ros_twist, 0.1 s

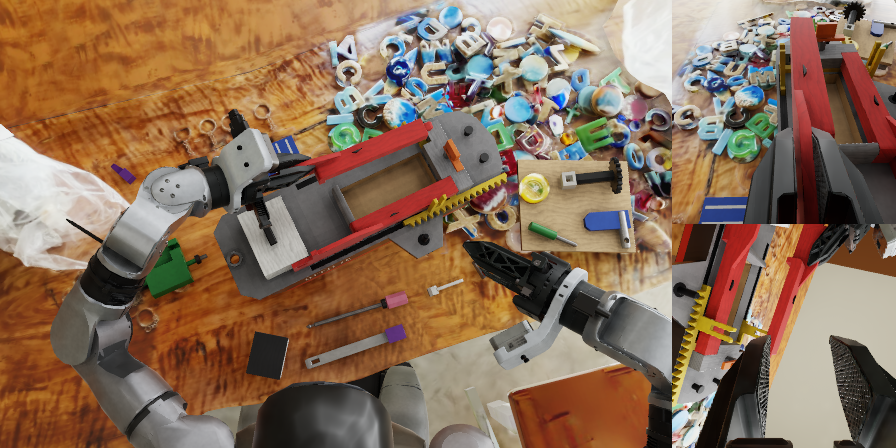R 234 -148 223, 50 76 -43, 13 42 90, 31. L 349 43 161, 39 -84 -39, -91 -42 -1, 7. Camera 117 -2 846, 23 1 -97, 4 -100 0

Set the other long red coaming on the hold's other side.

right_twist: {linear: {x: -0.001, y: -0.010, z: -0.013}, angular: {x: -0.03, y: 0.00, z: -0.03}}
right_gripper: {position: 0.032}
left_twist: {linear: {x: 0.000, y: 0.000, z: 0.000}, angular: {x: 0.00, y: 0.00, z: 0.00}}
left_gripper: {position: 0.000}
